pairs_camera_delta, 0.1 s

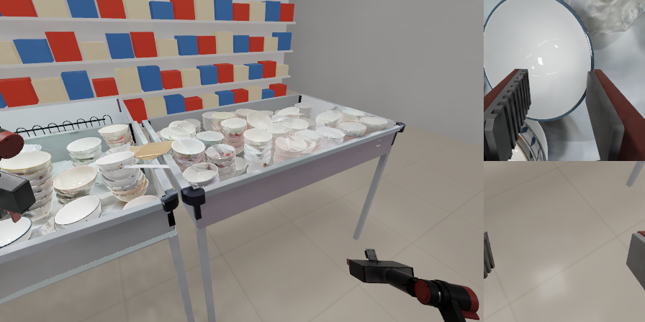R 409 350 792, 1 21 98, 100 3 -2, 70. L -638 149 631, -33 72 61, 93 34 11, 30. Base. Camera 582, 0 -87 -50

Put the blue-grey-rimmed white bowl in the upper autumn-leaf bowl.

R: position x=+0 y=+0 z=+0 | L: position x=+2 y=+12 z=+2 rotation rx=+0.1 ry=+1.1 rz=+0.6 grip=+1 | base forward=+0 left=+0 turn_left=+0.0
